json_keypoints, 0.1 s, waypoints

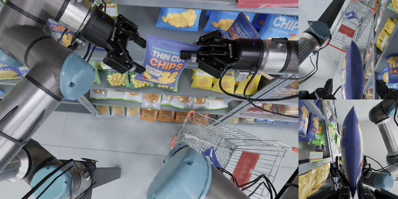R 345 -112 396, 4 100 -6, -98 5 19, 16. L 344 -12 356, -16 -76 -63, 98 -5 -18, 80. Camera 75 -41 840, 31 2 -95, 6 -100 0
{"right": {"points": [340.0, -231.8, 403.2, 362.0, -113.0, 392.9, 327.2, -111.3, 399.5]}, "left": {"points": [362.3, 79.6, 431.3, 392.7, -14.1, 346.4, 294.5, -9.2, 364.7]}}

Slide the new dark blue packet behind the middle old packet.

{"right": {"points": [339.7, -231.6, 403.2, 353.9, -112.4, 394.5, 334.3, -111.4, 398.3]}, "left": {"points": [364.1, 96.1, 456.3, 396.7, 4.8, 369.5, 297.3, 9.2, 386.1]}}
